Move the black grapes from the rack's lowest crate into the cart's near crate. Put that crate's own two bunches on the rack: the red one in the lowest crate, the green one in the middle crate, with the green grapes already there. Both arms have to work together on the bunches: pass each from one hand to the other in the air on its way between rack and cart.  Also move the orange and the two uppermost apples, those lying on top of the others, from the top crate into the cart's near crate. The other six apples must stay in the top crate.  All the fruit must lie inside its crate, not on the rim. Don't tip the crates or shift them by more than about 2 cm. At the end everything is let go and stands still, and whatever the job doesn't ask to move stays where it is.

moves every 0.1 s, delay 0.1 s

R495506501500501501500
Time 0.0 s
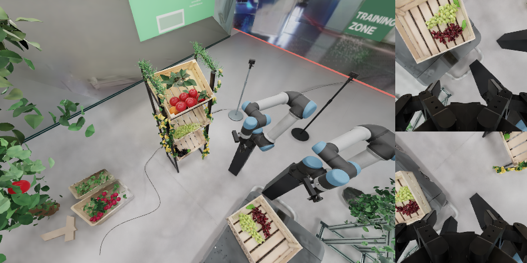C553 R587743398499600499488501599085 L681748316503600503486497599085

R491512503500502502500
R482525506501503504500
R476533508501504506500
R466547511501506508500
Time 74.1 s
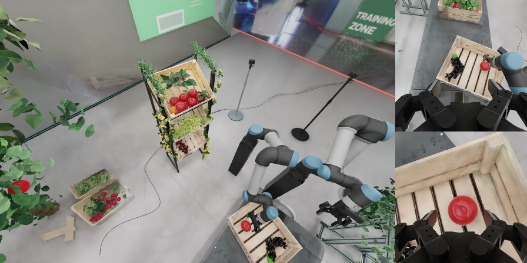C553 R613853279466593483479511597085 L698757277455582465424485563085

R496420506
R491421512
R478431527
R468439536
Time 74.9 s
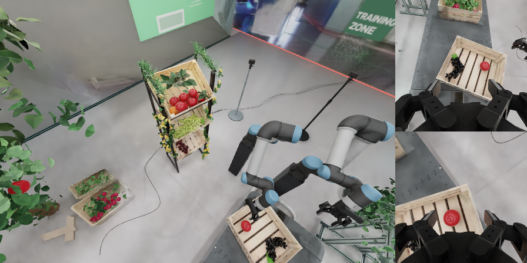C553 R596808297466592483479511597085 L698757277455582465424485563085

R456456550500501500500
R457456550500502500500
R459455551500504501500
R461455551500505501500
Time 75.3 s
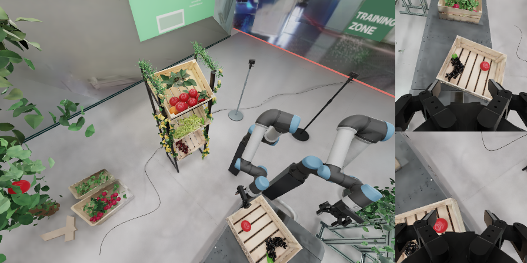C553 R580793314466592483481510598085 L698757277455582465424485563085

R462454552500506502500
R462453553500507502500
R464453553500509502500
R465452554501510503500
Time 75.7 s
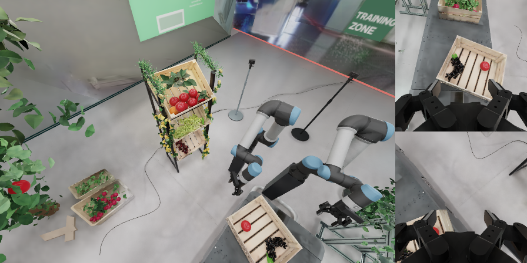C553 R566777332462592486488510599085 L698757277455582465424485563085

R467452554501512503500
R469452555501513504500
R470451555501514504500
R470450555501515505500
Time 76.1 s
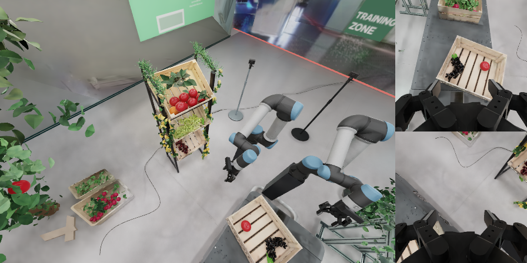C553 R553760351457590493503508600085 L698757277455582465424485563085

R469449554501515505500
R469449554501515505500
R469448554501515505500
R469448555501515505500
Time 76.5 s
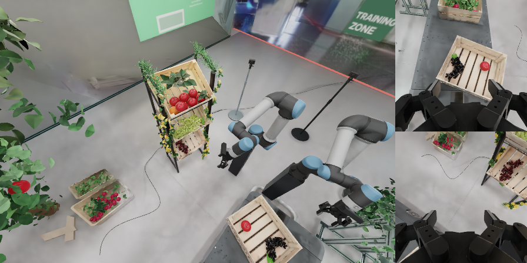C553 R542743370452588504520507598085 L698757277455582465424485563085

R470448555500515505500
R470449554500515505500
R470449554500515505500
R470449554501515505500
